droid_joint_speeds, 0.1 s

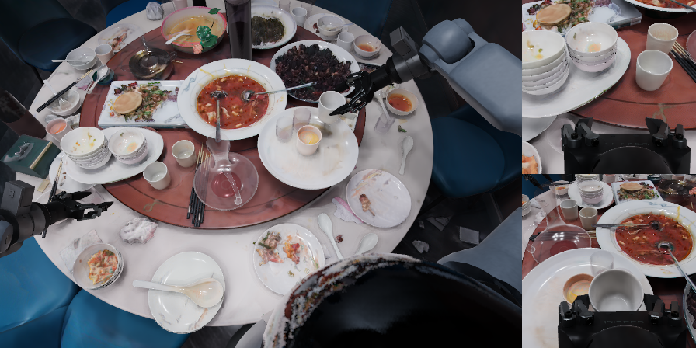R joints -128 -12 98 77 54 -19 -67, 532 -384 264, 36 61 -71, 86 -51 0, 73. L joints 128 26 -77 -82 -76 19 35, 597 308 140, 44 -49 -75, -74 -67 1, 76. Camera 91 48 886, 45 -21 -87, -43 -90 0

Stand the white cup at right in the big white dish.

[0.00, 0.00, 0.00, 0.00, 0.00, 0.00, 0.00, 0.46, 0.31, 0.22, 0.01, 0.86, -0.06, -0.35, 0.43, 0.27]
